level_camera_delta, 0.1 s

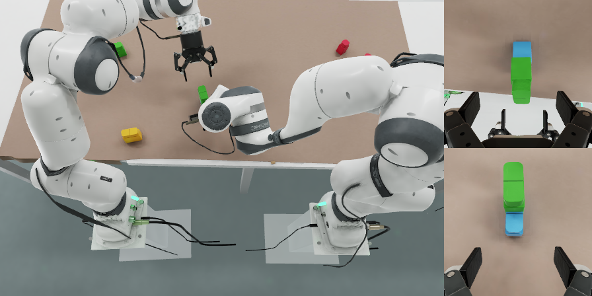R -54 946 507, -10 87 49, 97 -2 24, 88. L -97 924 639, 14 75 -64, 98 1 21, 88. Camera 1034, -1 93 37, 100 1 0

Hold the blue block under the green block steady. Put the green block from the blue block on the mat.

R493498502499500502500 L505498496499498500500
